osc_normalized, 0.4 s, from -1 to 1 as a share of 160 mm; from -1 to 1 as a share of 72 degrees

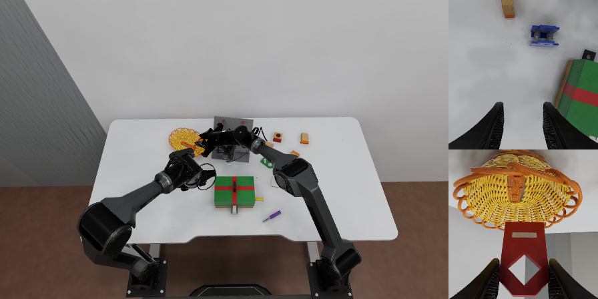R 479 144 110, 33 77 -55, -92 39 -2, 33. L 262 154 167, 28 6 -96, 29 -96 3, 32. Camera -156 42 1027, 54 0 -84, 1 -100 0

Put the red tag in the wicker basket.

[0.023, 0.077, -0.243, 0.012, -0.005, -0.014, 0.58, 0.000, 0.000, 0.000, 0.000, 0.000, 0.000, 0.33]
